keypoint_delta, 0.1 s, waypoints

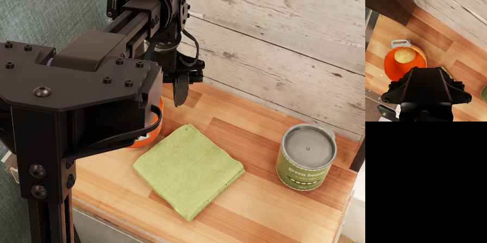R -26 528 425, -4 100 0, 100 4 7, 29. Camera 595, 0 81 58, 100 0 0

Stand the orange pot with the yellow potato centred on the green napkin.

R500525499496500502504500502
